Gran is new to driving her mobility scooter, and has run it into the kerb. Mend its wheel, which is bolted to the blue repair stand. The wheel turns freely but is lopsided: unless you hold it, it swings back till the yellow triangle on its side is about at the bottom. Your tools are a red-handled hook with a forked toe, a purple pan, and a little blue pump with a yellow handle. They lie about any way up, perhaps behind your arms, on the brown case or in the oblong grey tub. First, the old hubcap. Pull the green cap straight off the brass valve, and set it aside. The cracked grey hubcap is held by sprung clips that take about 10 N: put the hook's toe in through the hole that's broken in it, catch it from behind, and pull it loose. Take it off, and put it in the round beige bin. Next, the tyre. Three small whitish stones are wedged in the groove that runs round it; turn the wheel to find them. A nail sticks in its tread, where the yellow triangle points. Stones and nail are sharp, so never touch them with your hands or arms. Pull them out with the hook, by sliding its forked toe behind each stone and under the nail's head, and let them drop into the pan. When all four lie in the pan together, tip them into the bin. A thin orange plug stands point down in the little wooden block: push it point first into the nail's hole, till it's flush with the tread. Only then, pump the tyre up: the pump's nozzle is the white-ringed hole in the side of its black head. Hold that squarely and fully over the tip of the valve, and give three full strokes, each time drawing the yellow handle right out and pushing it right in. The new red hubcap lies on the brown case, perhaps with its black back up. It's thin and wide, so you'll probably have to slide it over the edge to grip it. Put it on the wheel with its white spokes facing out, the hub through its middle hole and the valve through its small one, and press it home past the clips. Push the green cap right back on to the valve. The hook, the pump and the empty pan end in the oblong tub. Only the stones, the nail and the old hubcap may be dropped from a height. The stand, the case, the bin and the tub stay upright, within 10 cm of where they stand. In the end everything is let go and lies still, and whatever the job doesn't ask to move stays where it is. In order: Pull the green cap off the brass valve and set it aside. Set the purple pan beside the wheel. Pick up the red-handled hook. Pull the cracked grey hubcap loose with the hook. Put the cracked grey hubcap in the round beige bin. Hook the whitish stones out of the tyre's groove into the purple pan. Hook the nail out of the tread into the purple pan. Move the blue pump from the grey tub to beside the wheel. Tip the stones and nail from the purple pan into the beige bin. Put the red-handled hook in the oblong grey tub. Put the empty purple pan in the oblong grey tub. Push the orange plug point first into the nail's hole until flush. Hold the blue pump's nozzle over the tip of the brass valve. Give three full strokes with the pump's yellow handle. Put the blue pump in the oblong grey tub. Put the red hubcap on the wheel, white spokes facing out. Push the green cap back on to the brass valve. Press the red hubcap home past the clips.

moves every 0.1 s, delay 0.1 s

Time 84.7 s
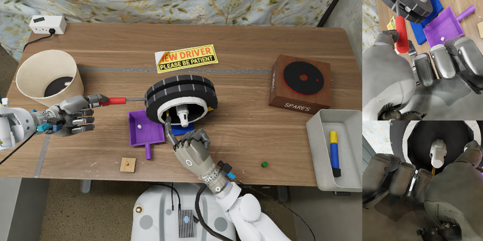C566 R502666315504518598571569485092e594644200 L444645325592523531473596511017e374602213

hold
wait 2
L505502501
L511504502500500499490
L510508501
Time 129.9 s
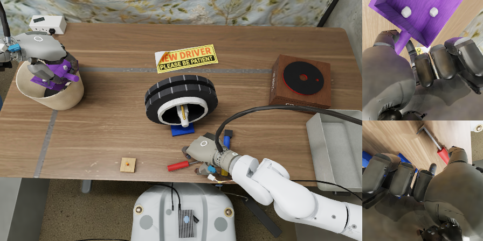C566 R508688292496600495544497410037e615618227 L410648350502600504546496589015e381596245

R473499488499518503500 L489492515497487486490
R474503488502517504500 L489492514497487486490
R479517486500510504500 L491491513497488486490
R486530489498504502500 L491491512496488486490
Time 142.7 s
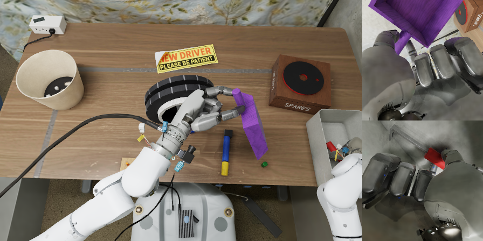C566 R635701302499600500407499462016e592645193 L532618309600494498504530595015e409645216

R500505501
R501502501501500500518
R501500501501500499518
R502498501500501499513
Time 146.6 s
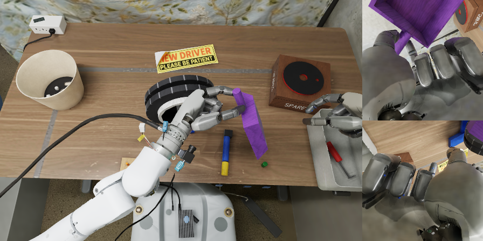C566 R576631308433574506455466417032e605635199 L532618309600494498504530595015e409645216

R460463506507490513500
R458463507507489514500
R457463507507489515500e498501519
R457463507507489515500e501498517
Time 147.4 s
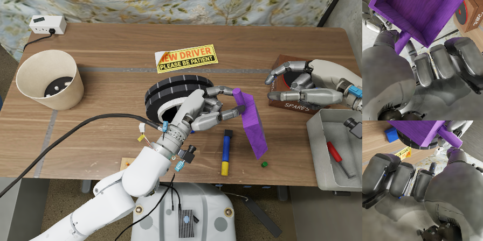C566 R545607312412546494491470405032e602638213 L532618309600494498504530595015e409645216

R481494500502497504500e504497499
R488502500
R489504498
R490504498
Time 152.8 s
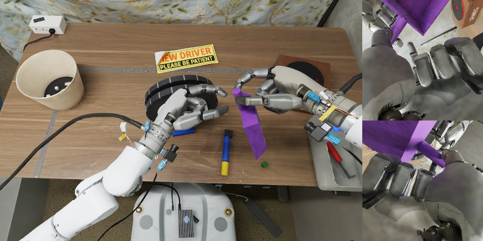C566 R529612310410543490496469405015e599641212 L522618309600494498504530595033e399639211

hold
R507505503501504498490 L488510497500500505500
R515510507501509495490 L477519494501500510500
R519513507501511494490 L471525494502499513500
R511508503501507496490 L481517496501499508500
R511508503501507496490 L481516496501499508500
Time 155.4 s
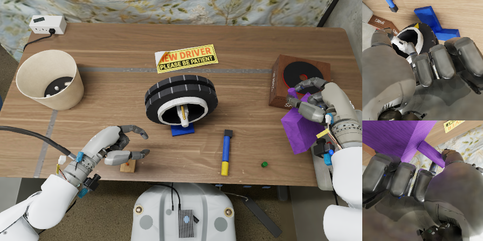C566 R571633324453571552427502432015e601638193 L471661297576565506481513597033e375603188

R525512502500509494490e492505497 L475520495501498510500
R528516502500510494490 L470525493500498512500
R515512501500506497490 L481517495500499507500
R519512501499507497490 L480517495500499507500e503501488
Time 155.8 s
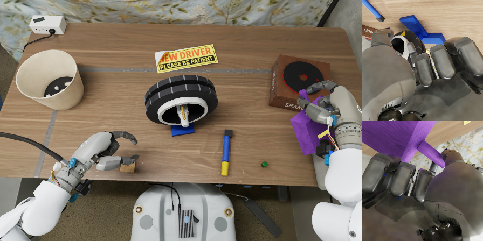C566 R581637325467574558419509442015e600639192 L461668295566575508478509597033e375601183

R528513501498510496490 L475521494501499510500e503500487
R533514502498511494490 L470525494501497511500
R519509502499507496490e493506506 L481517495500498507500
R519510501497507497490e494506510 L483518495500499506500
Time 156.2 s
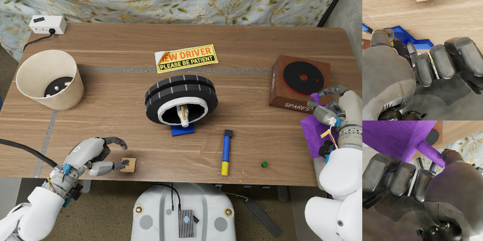C566 R593641325480577560413514453015e599640194 L452676293556582510476505597033e376601180

R525514500495509498490 L479522495501499509500
R531514501494511497490 L476527494501498510500
R531515501493512498490e473518521 L490526496500499506500
R529519501491512500490e474516524 L503525498
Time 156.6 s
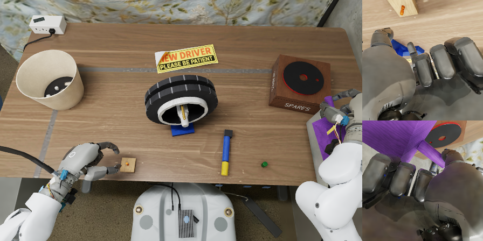C566 R606646324493583556407516466015e594644200 L445685291546588512474500597033e376601179

R523517502492510500490 L508519501e504516506
R524515502491510500490 L504510502e505514499
R529515500488511500490e487505531 L501502503
R521510502492508501490e481507522 L499499503
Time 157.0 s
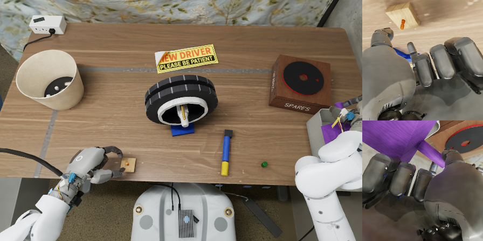C566 R615652324501589545404513476015e589647209 L447690291546588511475500597033e377604181

R521512501491509502490
R526515498487511501490
R528516500484512502490e447508542
R525517500484512504490e434504549
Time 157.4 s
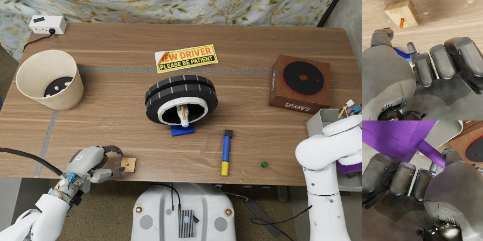C566 R627657323508596525401511490015e577648222 L447689292546588512475500597033e377604181

R520520500485512507490
R518518500486510506490 Le502504496
R511511502491506505490e473487534 Le503504496
R504511503496503504490e478491521
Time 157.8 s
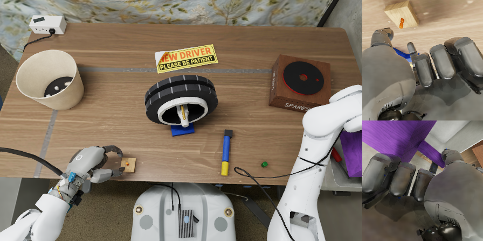C566 R635664322505600505400505501015e561647237 L447690292546588512475500597033e377605180

R502513502498503502490
R502514500497502501490
R502511500497501501490
R502508500e483494510
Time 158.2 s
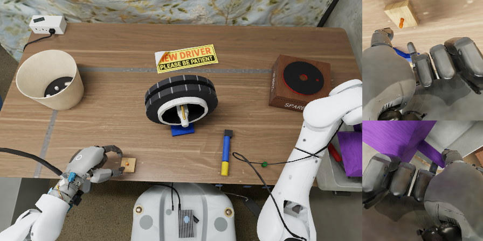C566 R635669322503600501400503504015e555645242 L447689292546588512475500597033e377605180

R503507500499502500490e480493510
R498510500499502502490
R500509500498501502490
R502506500
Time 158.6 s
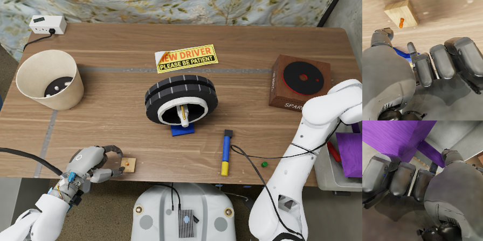C566 R636672322502600499400502505015e552643245 L447689292546588512475500597033e377605180

R501503500
Re495498503
Re495498503
hold
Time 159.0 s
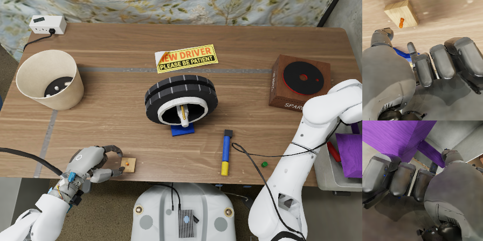C566 R637672322502600499400502506015e551643245 L447689292546588512475500597033e377605180

hold
hold
R499510501498500499490 L503510503
R497521503496500499490 L506521506
R496532502497499501490 L508522505
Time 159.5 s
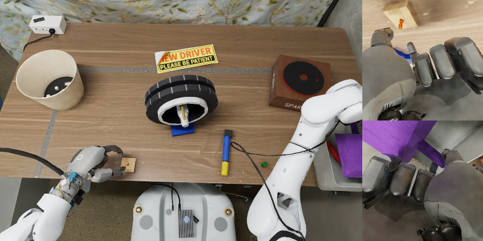C566 R637674323503600497400503506015e551643245 L448692293546588512475500597033e378607181

R497534501 L508517505
R499534498 L507512503
R498532498 L505509502
R499525498e509504494 L504506501
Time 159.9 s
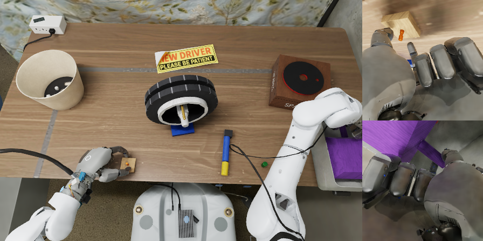C566 R636688324503600496400503505015e551643244 L451699294546588512475500597033e379612184

R499520497e511504494 L502503501500500500465
R502515498 L500501501500500500465
R500513499
R499511499
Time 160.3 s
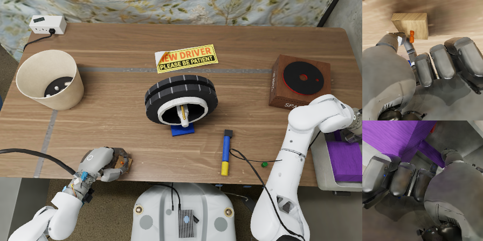C566 R636694323502600496400502505015e553644243 L451699294546588512475500597000e380614184

R500509499e509502497
R500509499e511502497
R501507498
R500507499
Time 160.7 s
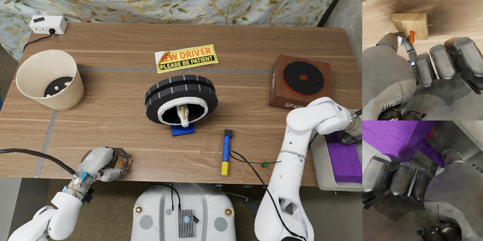C566 R636697323502600496400502505015e555645242 L451699294546588512475500597000e380614184

R500508499
R500505499499500500519
R499504499499500500519
R499503498500500500513
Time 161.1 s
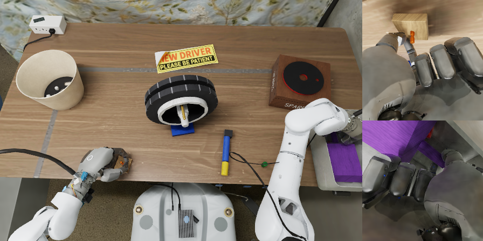C566 R636699323503600495400503505027e555645242 L451699294546588512475500597000e380614184

R499502499
R499502499
R498502500e504500500
R499502500
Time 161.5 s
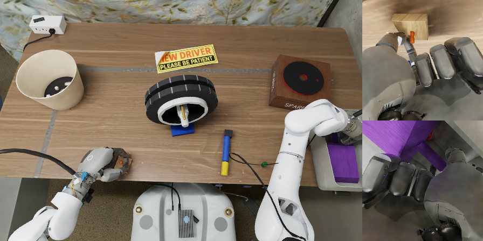C566 R636699323503600496400503505029e555645242 L451699294546588512475500597000e380614184

hold
hold
hold
hold
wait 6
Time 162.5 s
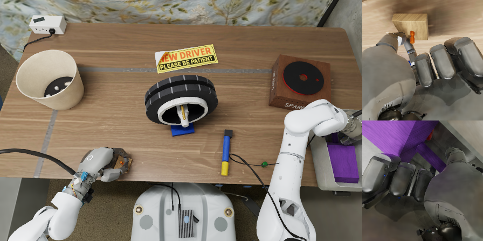C566 R636699323503600496400503505029e556645241 L451699294546588512475500597000e380614184

R500485500 L500500500500500500524
R500470500 L500500500500500500524
R502471502 L500500500500500500514
R501471502
R500466501
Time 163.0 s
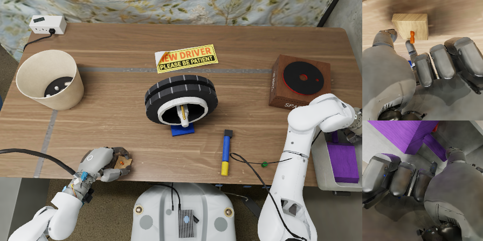C566 R635690322502600495400502505029e557645242 L451699294546588512475500597021e380614184

R502471502
R501470504502497498500e490499502 L497500500
R500466502502495496500e487502496 L494500500
R499476501503497497500 L494500500
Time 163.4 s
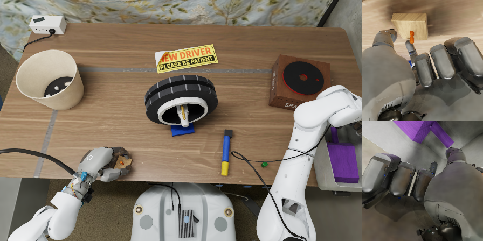C566 R636676323506600497400506501029e556646240 L450699295546588512475500597021e380613184

R499488500504492495505 L493500500
R498492502506486491505 L492500501
R500492498506485488505e501518455 L491500501
R499495496506485488500 L491500501
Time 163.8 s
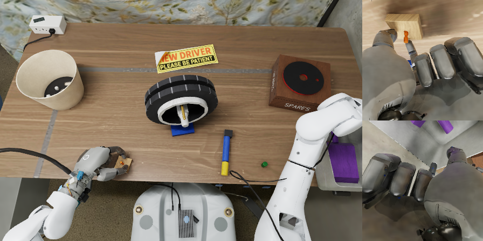C566 R636671325516598507402517486033e555650230 L447699295546588512475500597021e379612184

R498496497506485489500 L494500500
R499496496505485488500 L497501500
R499495496505485488505 L500500499500500500493
R498496496505485488505 L500500499500500500493
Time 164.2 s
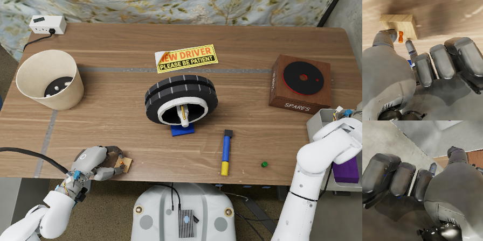C566 R635669326528593522411534468036e558654212 L446699295546588512475500597020e379611184

R498496496505485488506
R497496496505485488500
R498496495504486487505
R498496494504486487500
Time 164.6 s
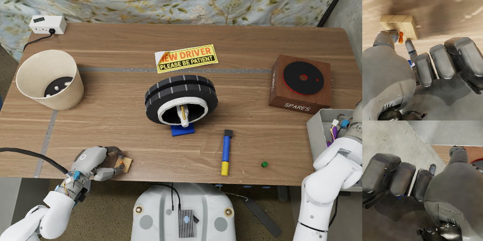C566 R633666326536586536425549456041e563654197 L446699295546588512475500597017e379611184

R496496495504486487506
R496496494504486486505
R493497495504486487506e522489470
R493498494503486487505
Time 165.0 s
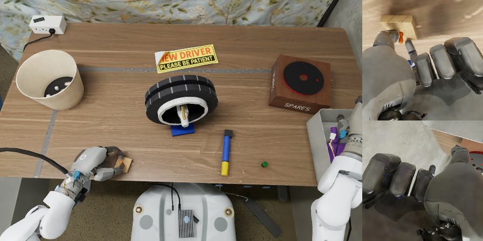C566 R630663326542574552448567447048e570650183 L446699295546588512475500597017e379611184

R490497495503486486507
R489497494503486486505
R485498493502486485508
R483498493501487485506
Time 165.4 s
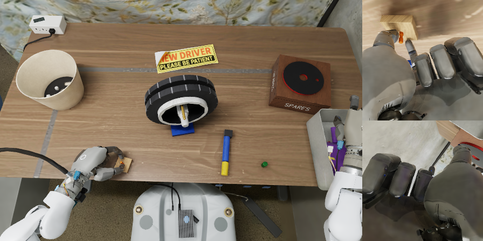C566 R624660324544562565475578443056e578646175 L446699295546588512475500597017e379611184

R477497492500487485509
R474496491500487485507
R469497490499488486511
R466497490498490487509
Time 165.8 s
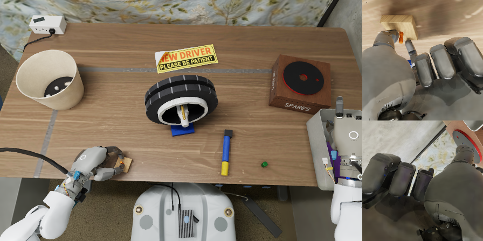C566 R614659321544552573502581441068e583641169 L446699295546588512475500597017e379611184

R469498491498492490505
R469498491498493492510
R466498491498493492509
R462498490498493492500
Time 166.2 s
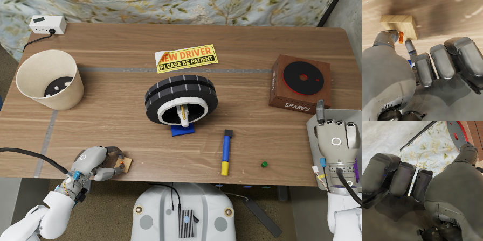C566 R601658318543548576519578440079e585637164 L446699295546588512475500597017e379611184

R473499493498495495500
R473500493498496496508e505492492
R468500492498496495508
R461500491497494495500
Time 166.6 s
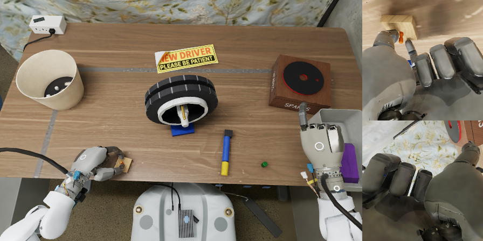C566 R590658314542547578529574439085e586634160 L446699295546588512475500597017e379611184

R472500493498496497500
R472499494499496497505
R467500493499495497505
R462500492499494497500
